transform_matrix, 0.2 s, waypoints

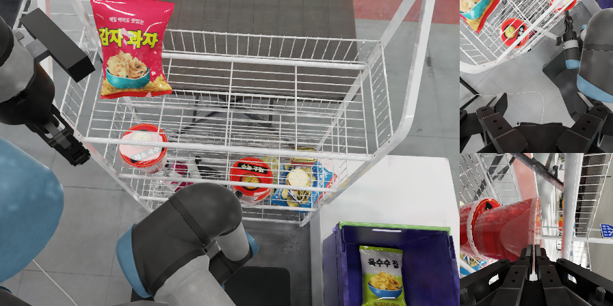R 400 3 -272, 80 -54 -26, 22 -14 97, 3. L 328 260 312, -2 3 -100, -66 -75 -1, 85. Camera 149 7 756, 36 3 -93, 7 -100 0
right matrix: 0.556 0.220 0.802 0.400 0.831 -0.141 -0.538 0.003 -0.005 0.965 -0.262 -0.272; gripper: 0.003
left matrix: 0.753 -0.658 -0.015 0.328 -0.658 -0.753 0.027 0.260 -0.029 -0.010 -1.000 0.312; gripper: 0.085

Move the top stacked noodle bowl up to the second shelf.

right matrix: 0.606 0.210 0.768 0.390 0.796 -0.159 -0.584 0.012 0.000 0.965 -0.263 -0.267; gripper: 0.000
